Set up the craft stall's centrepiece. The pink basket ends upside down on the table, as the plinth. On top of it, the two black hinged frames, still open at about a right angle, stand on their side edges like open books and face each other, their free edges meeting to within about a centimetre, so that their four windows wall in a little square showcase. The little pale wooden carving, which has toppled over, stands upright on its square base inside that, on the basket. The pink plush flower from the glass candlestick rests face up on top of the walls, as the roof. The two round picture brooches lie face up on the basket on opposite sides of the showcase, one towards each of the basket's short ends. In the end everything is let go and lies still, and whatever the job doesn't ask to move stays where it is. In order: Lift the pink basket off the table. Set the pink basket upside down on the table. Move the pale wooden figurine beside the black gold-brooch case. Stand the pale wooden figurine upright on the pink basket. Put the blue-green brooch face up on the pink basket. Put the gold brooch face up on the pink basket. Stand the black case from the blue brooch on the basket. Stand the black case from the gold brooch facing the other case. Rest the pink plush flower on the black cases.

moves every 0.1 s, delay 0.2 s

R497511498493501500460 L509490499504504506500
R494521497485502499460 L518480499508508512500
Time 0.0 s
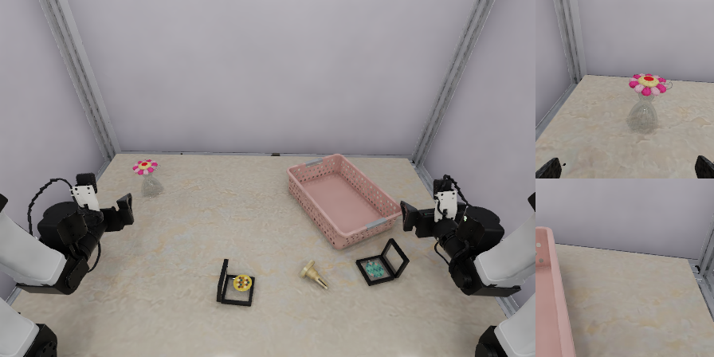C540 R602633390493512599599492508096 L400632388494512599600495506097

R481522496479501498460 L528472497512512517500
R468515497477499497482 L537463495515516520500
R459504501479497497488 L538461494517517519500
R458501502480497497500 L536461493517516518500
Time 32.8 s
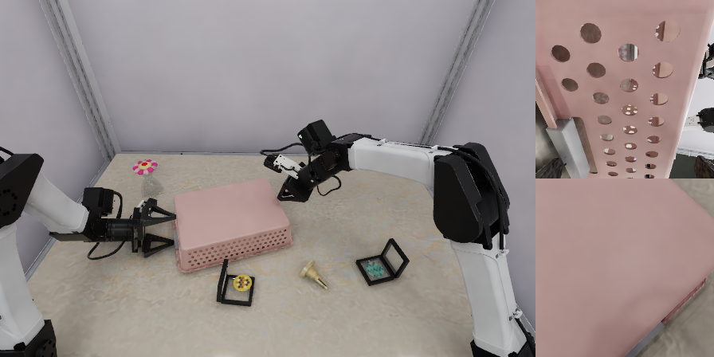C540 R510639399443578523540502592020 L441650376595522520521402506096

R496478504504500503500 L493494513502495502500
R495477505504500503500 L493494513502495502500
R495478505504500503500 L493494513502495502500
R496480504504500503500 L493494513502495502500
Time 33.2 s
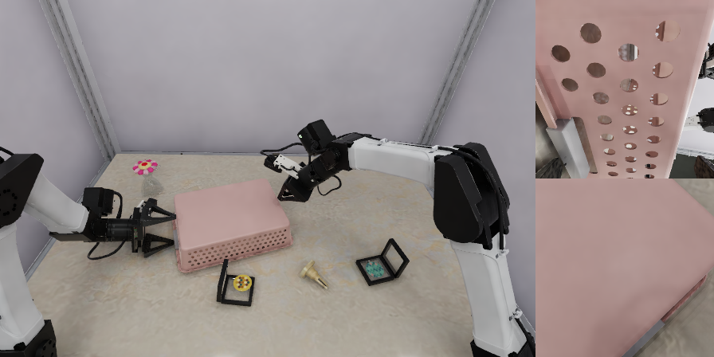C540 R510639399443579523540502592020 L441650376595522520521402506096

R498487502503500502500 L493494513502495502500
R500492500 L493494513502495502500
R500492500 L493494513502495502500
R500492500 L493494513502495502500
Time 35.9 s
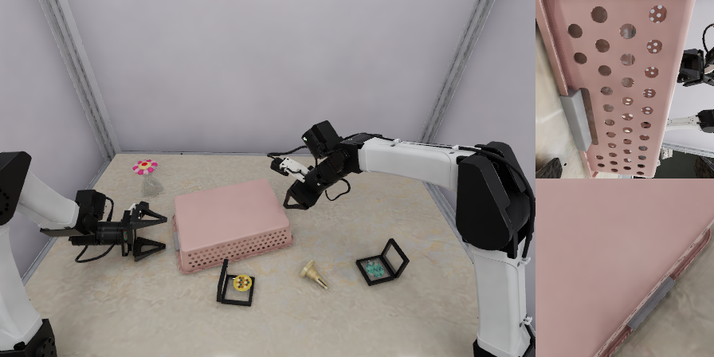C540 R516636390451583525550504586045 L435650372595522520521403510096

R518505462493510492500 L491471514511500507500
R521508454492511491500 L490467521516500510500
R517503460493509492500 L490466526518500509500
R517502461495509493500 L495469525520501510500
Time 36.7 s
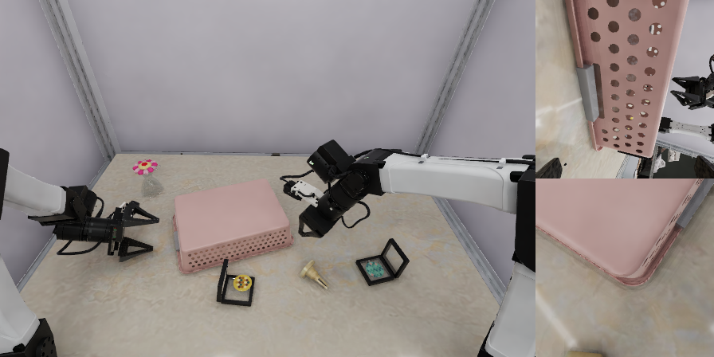C540 R526639368465591523563505578045 L431647369592535518533407514096

R514508471497507494500 L504475522517501504500
R515510471497506493500 L503474522516501502500
R512508474498505494500 L503472522517501501500
R511506479498504495500 L503471522516501501500
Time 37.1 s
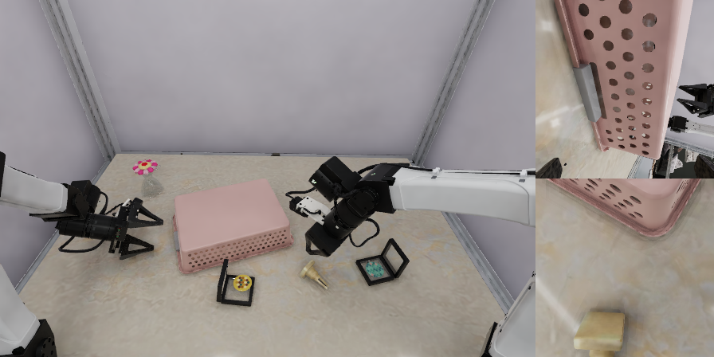C540 R529642358471593522567504574045 L433647369589542516541409509096

R511505482498504495500 L503471522517501501500
R509503485499504496500 L503471522516501500500
R508502488499503496500 L503471523517500500500
R507503487499502496500 L502471523516500500500
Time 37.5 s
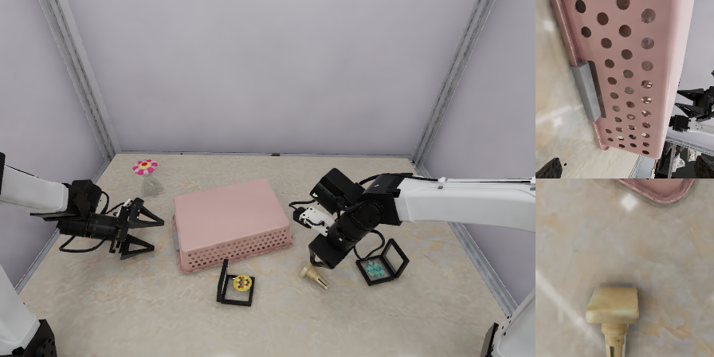C540 R531644352474594521569503572045 L433647368589543516542410508096

R507503488499502496500 L502471524516500500500
R508504487498501496500 L502472523515500500500
R507504487498501496500 L502473523515500500500
R506502490499501496500 L501475522514500499500
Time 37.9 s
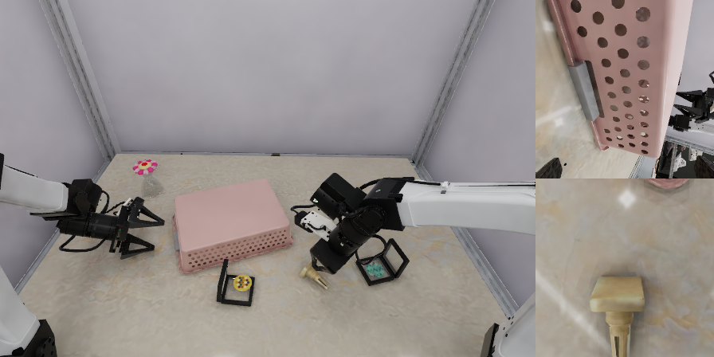C540 R532645350476595521570502572045 L433646368589543516542410507096

R505501491499501497500 L500481519512499499500
R505500493499501497500 L500490513508499499500
R506500494499501497500 L500496506504500499500
R505500494499501497500 L501498503
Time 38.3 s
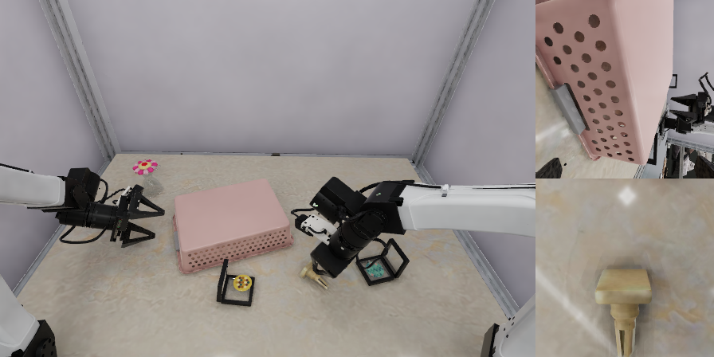C540 R533645348476595521570502571045 L434641373589542520543410498096

R505500494499501497500
R505500495499501497500
R504501496
R503501498
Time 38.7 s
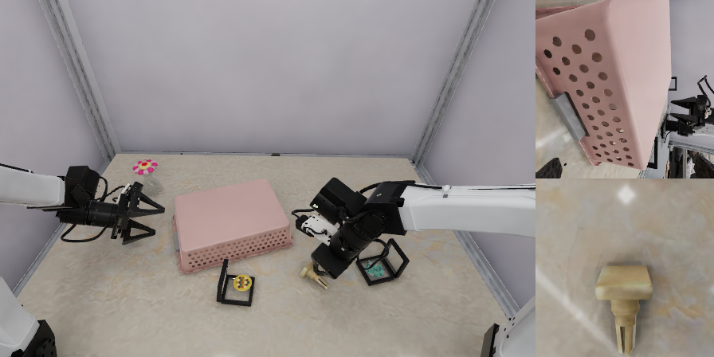C540 R533645347477595521570501571045 L434640374589541521543410496096

hold
hold
L500501498
L500502498
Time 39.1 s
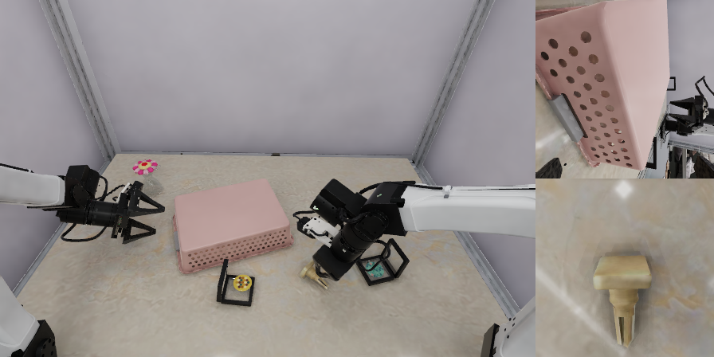C540 R534645347479596520571500570045 L434640375589540521542410495096

L500502499
L500502499
L500502499
L500502499
L500502499
L500502499
L500502499
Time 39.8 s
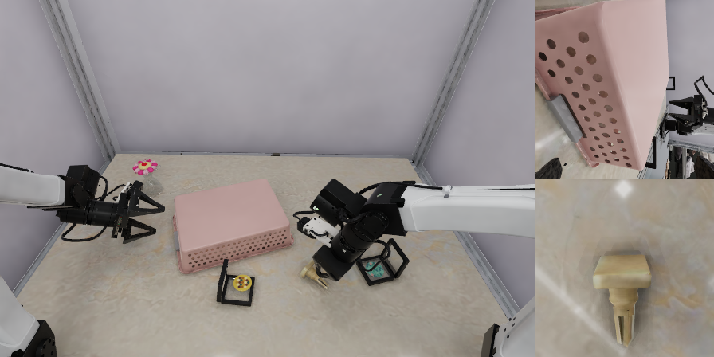C540 R534645346479596520571500570045 L434640374589540521542409494096

L500502499
L500502499
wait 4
R493510507502500502500
R488520513503500504500
R488521513503500504500
R492530510
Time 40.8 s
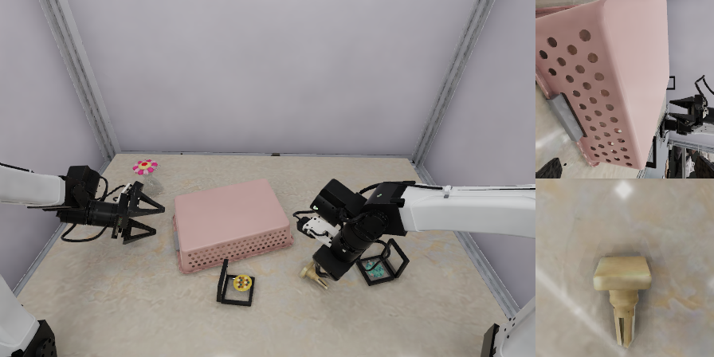C540 R533645347478595521571501570045 L434640374589540521542409495096

R496529508500501500500
R497528508
R498526507
R500523506499501499500
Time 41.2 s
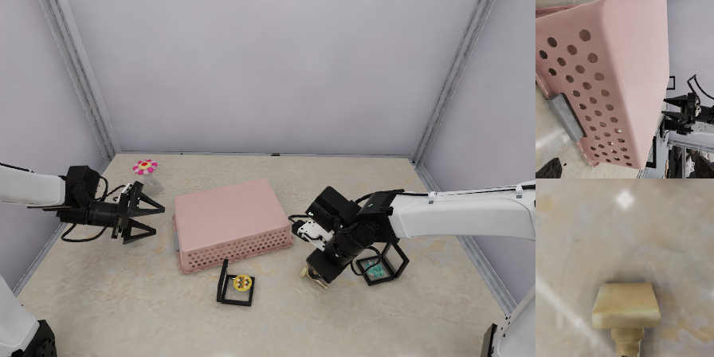C540 R531651349476594523571501570045 L434640374589540521542409495096

R501520506
R502519505
R502517504
R504518502498501498500
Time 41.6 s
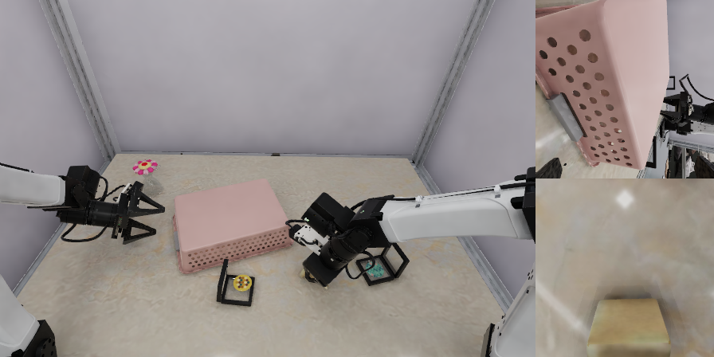C540 R529656350476594523571501570045 L434640374589540521542409495096

R505518502498501497500
R506517501498501497500
R506515501498500497500
R506513501
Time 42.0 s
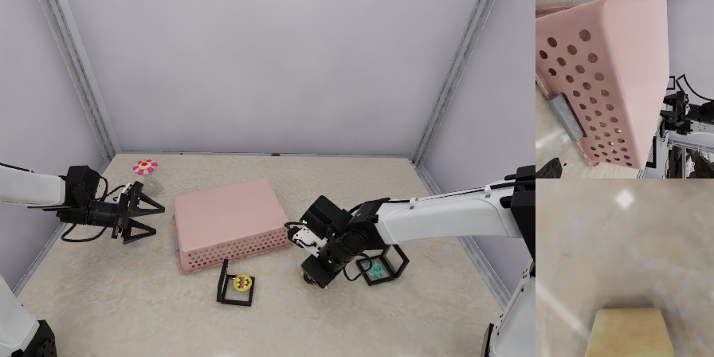C540 R529658350476594523571501570045 L434640374589540521542409495096

R506511501
R505511501
R506511501
R506511501
R505510501
R504506501
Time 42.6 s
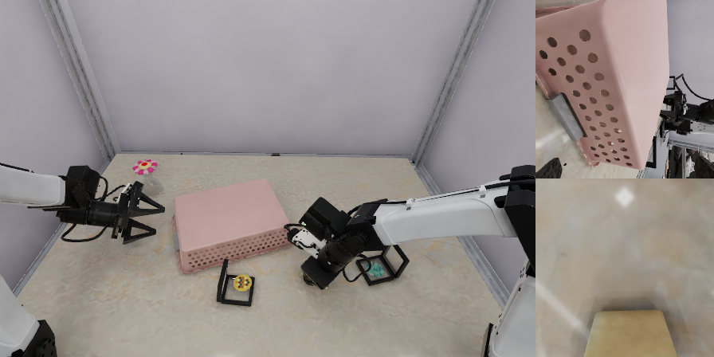C540 R529660350477595522571501570045 L434640374589540521542409495096

R502501502
hold
hold
hold
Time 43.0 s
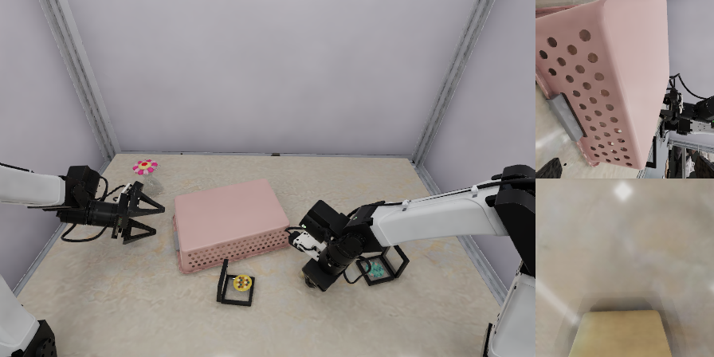C540 R531662350479595521571500570045 L434640374589540521542409495096

hold
R500499500500500500461
R500499500500501500461
R500499500500501500476
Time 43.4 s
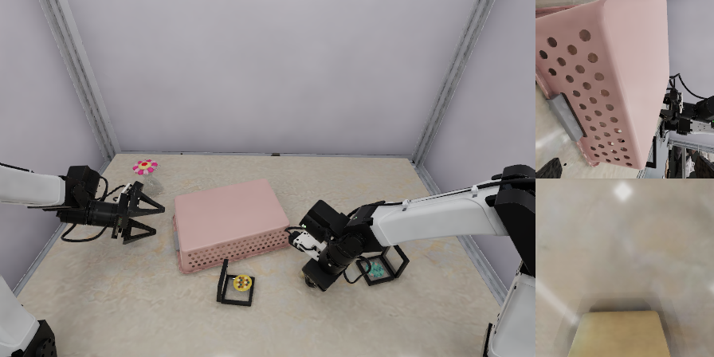C540 R531662351479595521571500571038 L434640374589540521542409495096

R500499500500501500485
R500499500500501500485
R500499500500501500485
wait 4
R503492496499500498490
R507485492497500496490
R496479484498503498490
R485474478500506500490
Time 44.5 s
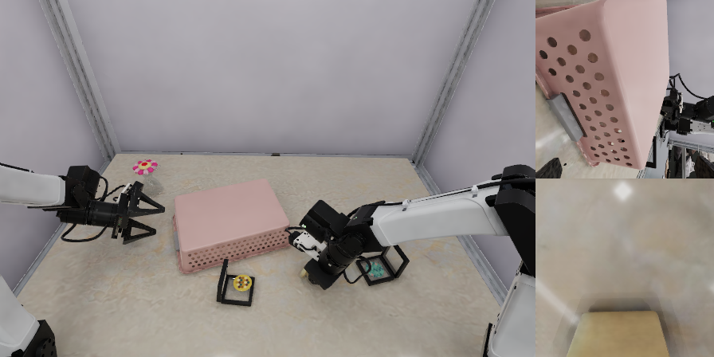C540 R531662350479596521571500570022 L434640374589540521542409495096

R470475472502505502490
R463479467503503504490
R467484470503503503490
R470490471503502503490
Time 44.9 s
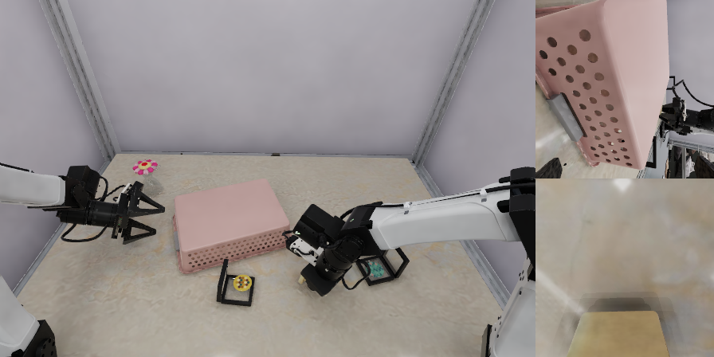C540 R527658343482596520572500569022 L434640374589540521542409495096

R473493473502502502490
R474495476502501502490
R477498479
R484499487
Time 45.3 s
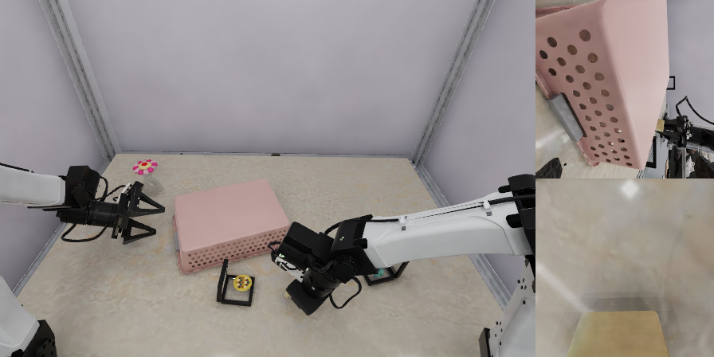C540 R519656333479596521572500569022 L434640374589540521542409495096

R487504493502501500490
R489507498502500500490
R489509499
R487508499503498502490
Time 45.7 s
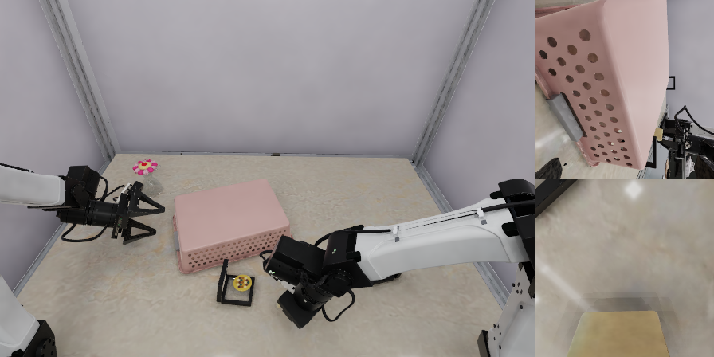C540 R515657328479596521572500569022 L434640374589540521542409495096

R486507498503498503490
R487504499503498503490
R492508498
R497510498501499499490
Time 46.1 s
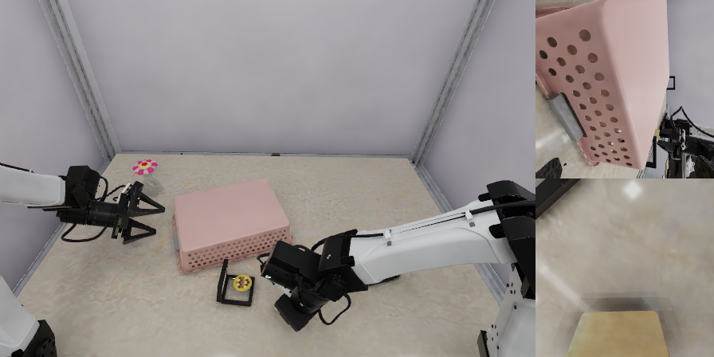C540 R514659328479595522572500570022 L434640374589540521542409495096

R499511498
R500510497
R500508497
R499506497
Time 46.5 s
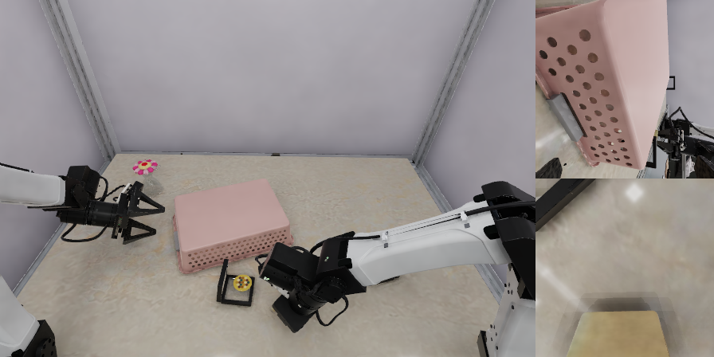C540 R513660328478595522572500570022 L434640374589540521542409495096

R499506498
R499506498
R499506498
R499506498
R499504498
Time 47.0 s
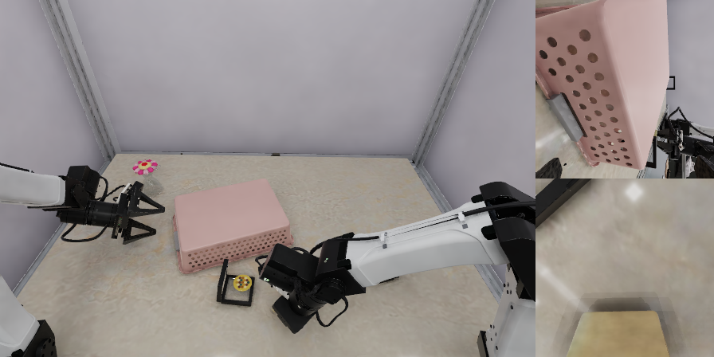C540 R513661328478595522572500570022 L434640374589540521542409495096

hold
hold
hold
hold
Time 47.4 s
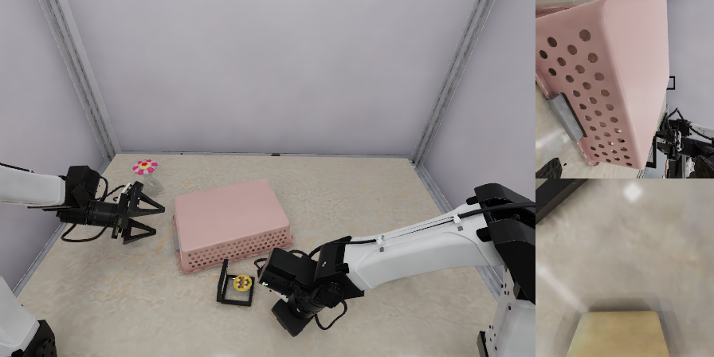C540 R513662327479595523571499570022 L434640374589540521542409495096

R501500500500500500521
R500500500500500500521
R501500500500500500518
hold
hold
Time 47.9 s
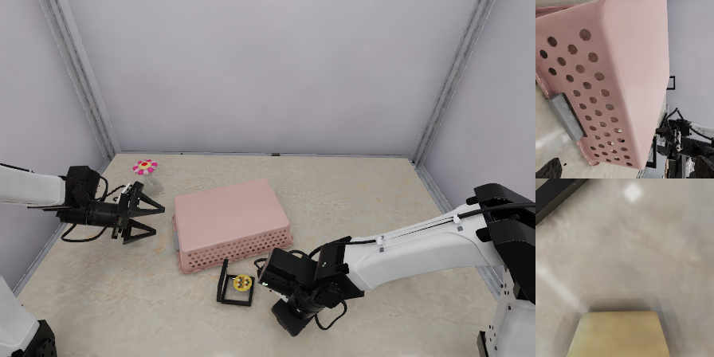C540 R513662327479595523571499570041 L434640374589540521542409495096

hold
L503500492503506504460
L506500484505512509460
R504495498500500499500 L510497481509518512463
R508492496499500497500 L511492485512521515489
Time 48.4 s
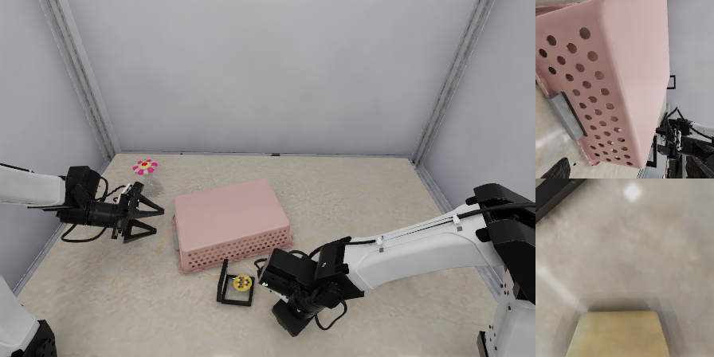C540 R513662327479595523571499570041 L434640373589541519543410494071

R511485495499500497500 L511486491516522516493
R513479493499500496500 L511485492517522516500
R516469492499501496500 L511487491517522516500
R514459493 L512486491517522516500
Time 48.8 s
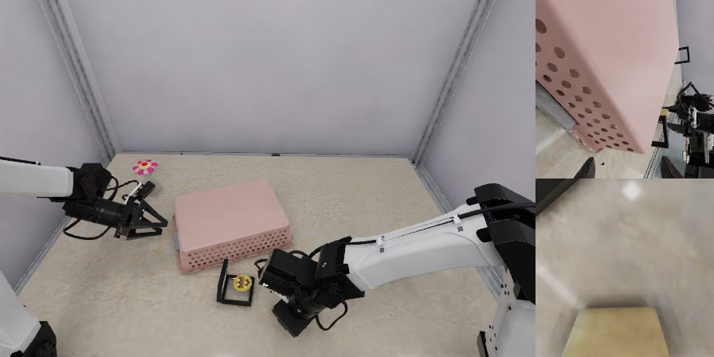C540 R514662327480596522571498570041 L439639368587549507549416477047

R516456507500505501500 L511485493517521515500
R518457522501509503500 L511484495517520515500
R517466526501509503500 L507485497514516512500
R521474534501512503500 L506485499514514511500
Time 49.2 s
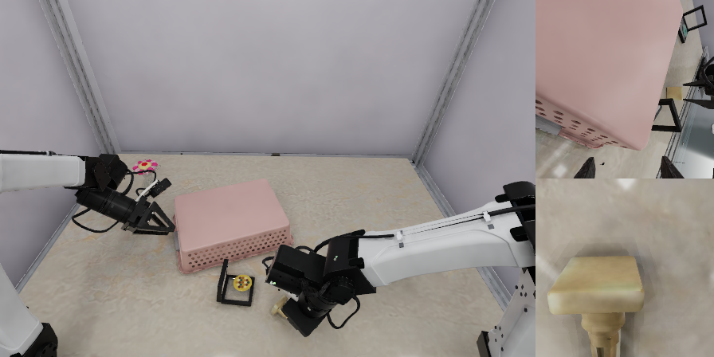C540 R519655325484596521571497570041 L444638365580560495552427456047

R523479536501512503500 L506485500513513510500
R525480539501513503500 L508485500514514510500
R521482531501510503500 L506484502512511508500
R523487528500509502500 L506485502512511508500
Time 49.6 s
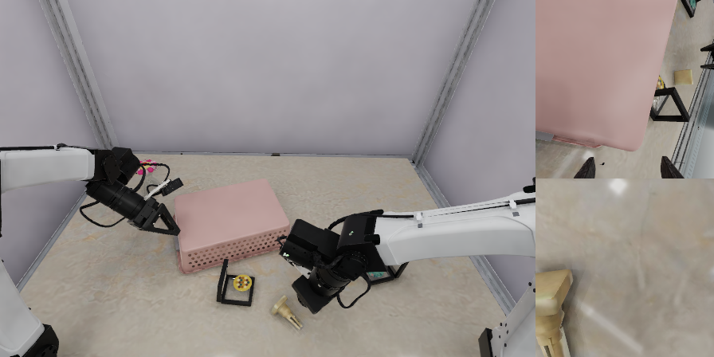C540 R525650334484596524580498561041 L447637363573567490551436442047

R525492528500509501500 L506486502512511509500
R529495533500510501500 L509485501514512509500
R526495527500508501500 L508486502512510508500
R525497526500508502500 L508487501512510508500
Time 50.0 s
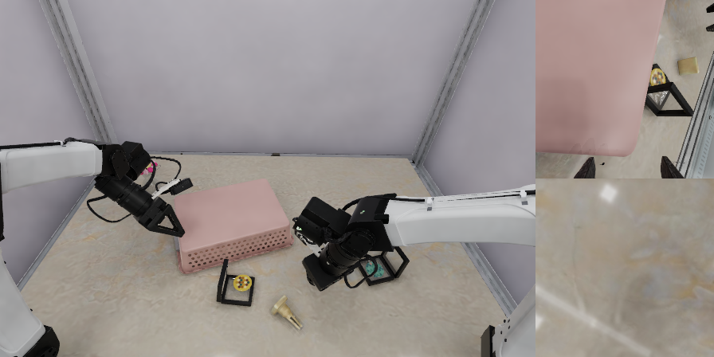C540 R531648344486595527587498550041 L450636362567573487547444432047

R523498526500508502500 L508485503513510508500
R527501532501510503500 L511484502514512509500
R521500527501508503500 L509484503512510507500
R515500520500505503500 L512485501514513509500
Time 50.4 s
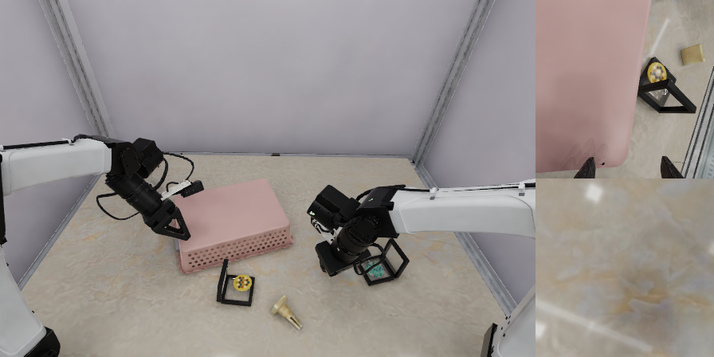C540 R540650353491596528592497539041 L454635360561578485543452424047

R508500512500502502500 L515487500515515511500
R503499508 L521488497517519513500
R501499505 L525490496518520514500
R501499503 L524494496518520515500
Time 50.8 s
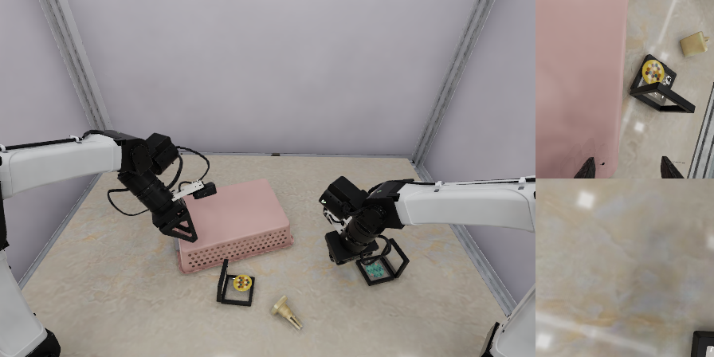C540 R546650358493595530595497531041 L460633358553584485535463414047

R500499502 L522496496518519515500
R500500502 L523496495518519515500
R500500502 L524496495518519515500
L525496495518520515500
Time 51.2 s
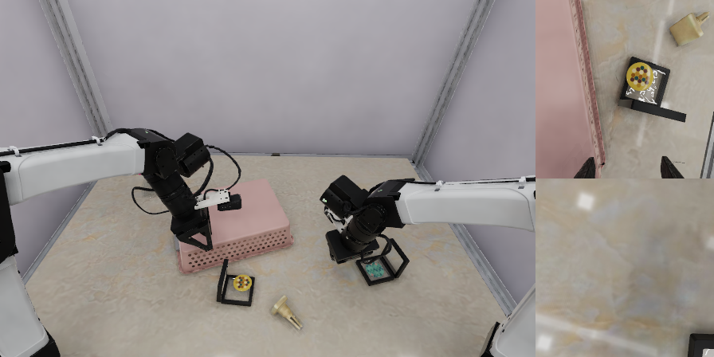C540 R546650359493595530595497531041 L469633353539591486517478404047

L525497494519520515500
L524498493519520515500
L525498491519519515500
L526498491519519514500
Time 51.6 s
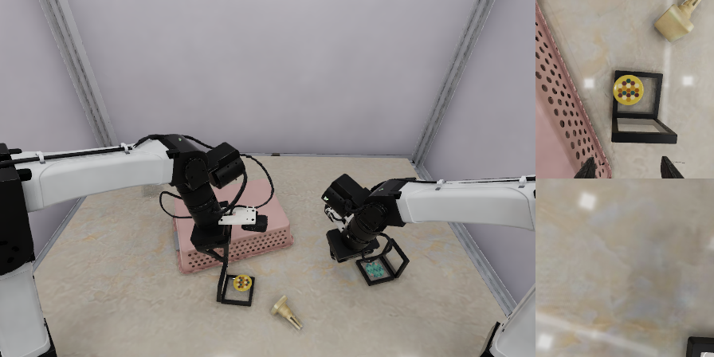C540 R546650360492595529595498531041 L479634348525596492497493400047

L526499491519519514500
L525499490519520514500
L525499490519520514500
L526499488519520514500
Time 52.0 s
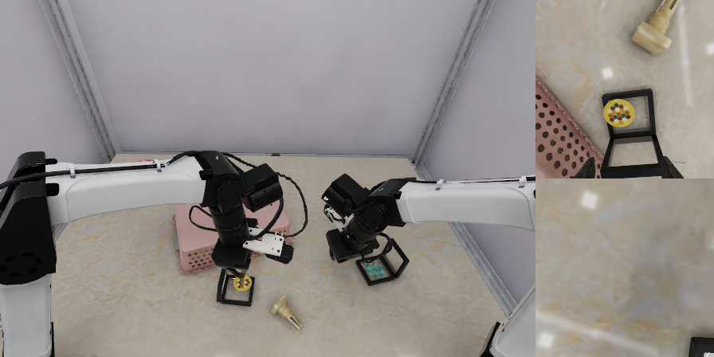C540 R546650359491595529595499532041 L489637341512599502475505403047

L526499487519520514500
L527499485518519513500
L526499486517518512500
L520497491515515510500
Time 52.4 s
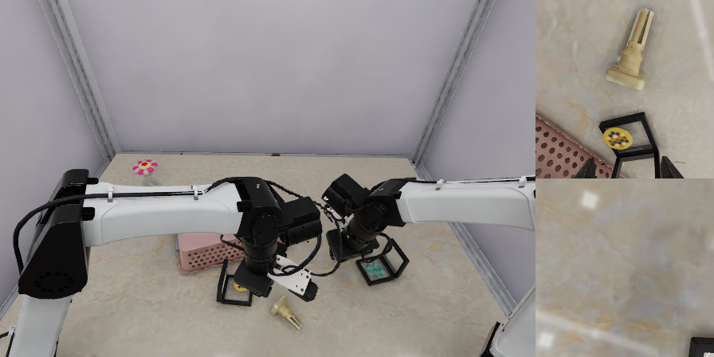C540 R546650359491595529595499532041 L500640332502599513454512412047

L515495494513512508500
L511493498512510507500
L511492499511509506500
L511492499511508505500
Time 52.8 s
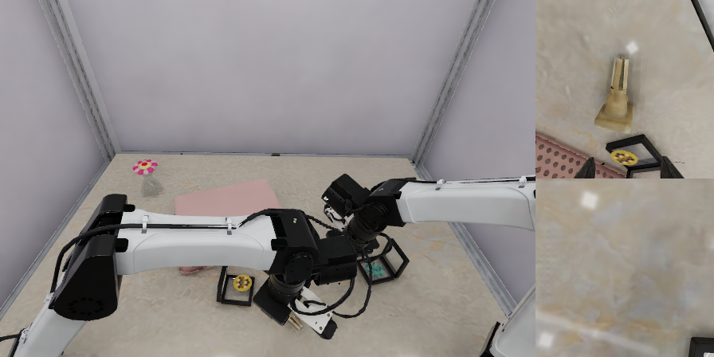C540 R546650359491595529595499532041 L508644325496597522439515422047

L508493499510507505500
L506492501509506504500
L504490504508505503500
L504489505507504502500
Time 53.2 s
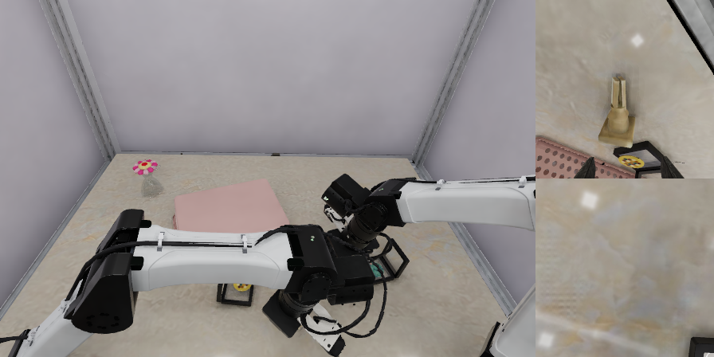C540 R546650359491595529595499532041 L511645322494596528432516428047

L505490505507503501500
L507490503507503501500
L506491503506503500500
L504491504506503500500
